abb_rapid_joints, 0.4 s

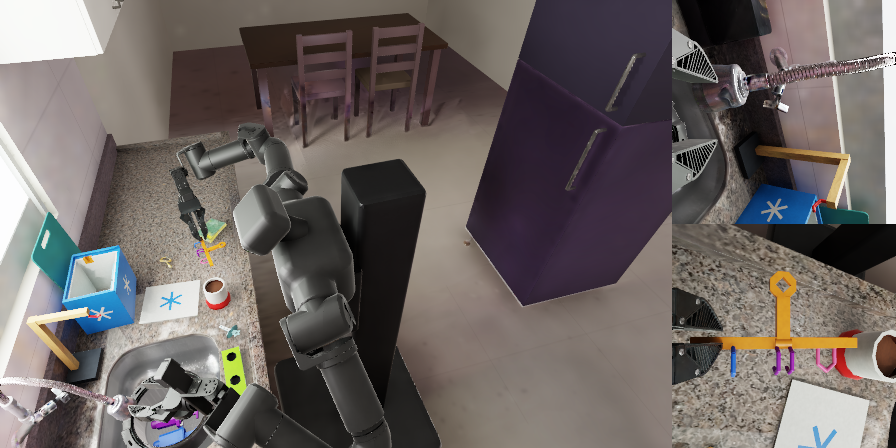R joints 43 -84 -28 -82 -22 -29 85, 308 -467 90, -14 45 -88, 97 23 -4, 12. L joints 15 52 11 -150 69 46 21, 435 171 210, 83 -41 -38, -44 -90 -1, 53. Camera 96 690 1164, -19 -70 -69, -96 26 0
T_ROB_R: MoveAbsJ [43.0,-84.4,-28.2,-81.6,-22.1,-28.7,85.2], vmax, fine, tool0;
T_ROB_R: g_MoveTo 12.0;
T_ROB_L: MoveAbsJ [14.6,52.3,11.3,-149.8,69.2,46.3,20.9], vmax, fine, tool0;
T_ROB_L: g_MoveTo 53.4;

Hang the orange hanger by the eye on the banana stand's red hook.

T_ROB_R: MoveAbsJ [42.7,-84.8,-29.8,-84.5,-26.1,-20.9,89.3], vmax, fine, tool0;
T_ROB_R: g_MoveTo 0.0;
T_ROB_L: MoveAbsJ [14.7,53.2,11.3,-151.1,69.6,46.5,19.1], vmax, fine, tool0;
T_ROB_L: g_MoveTo 44.9;
